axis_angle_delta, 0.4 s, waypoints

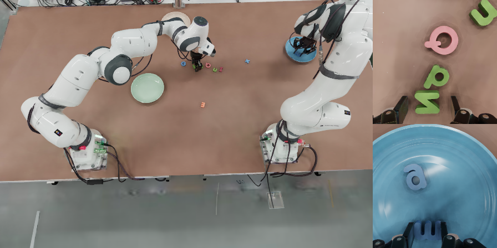R 540 -752 19, -1 0 -100, -58 -81 0, 35. L 467 -84 11, -2 1 -100, -95 -31 2, 55. Camera -279 -1 1122, 31 -1 -95, -3 -100 0

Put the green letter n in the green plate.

right position: 0.1 -0.1 -0.2; rotation: -0.39 -0.92 0.09 0.5; gripper: 0.0
left position: 0.4 -0.3 -0.9; rotation: -0.49 -0.87 -0.12 1.2; gripper: 5.5
